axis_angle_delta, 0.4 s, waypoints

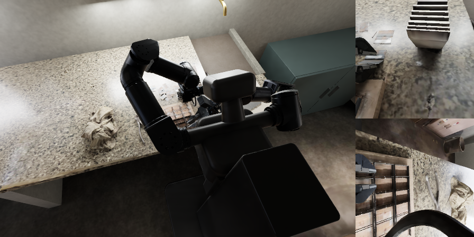R 197 62 34, -3 78 -63, 100 2 -2, 19. L 392 59 29, 58 2 -82, -82 -2 -58, 15. Camera -270 266 904, 51 -14 -85, -26 -96 0

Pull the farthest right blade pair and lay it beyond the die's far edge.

right position: -0.1 -0.3 0.7; rotation: -0.90 0.42 -0.12 3.4; gripper: 1.8
left position: -0.2 1.4 3.0; gripper: 1.6
